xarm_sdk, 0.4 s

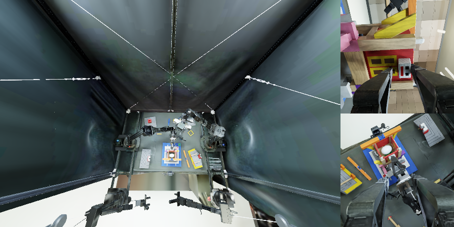R 27 -62 409, -61 34 -72, 47 88 2, 32. L -81 -16 148, -100 3 0, 0 -1 100, 27. Camera -180 15 1234, 43 -1 -90, 1 -100 1
right.set_servo_cartesian([27.1, -62.3, 408.7, 178.3, -44.1, 153.2])
right.set_gripper_position(422)
left.set_servo_cartesian([-81.3, -16.2, 148.2, 90.2, 0.3, -91.6])
left.set_gripper_position(350)

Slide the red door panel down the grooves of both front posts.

right.set_servo_cartesian([-27.6, -91.2, 340.1, 177.6, -31.6, 155.7])
right.set_gripper_position(436)
left.set_servo_cartesian([-70.9, -15.9, 152.1, 89.8, -0.1, -91.5])
left.set_gripper_position(336)
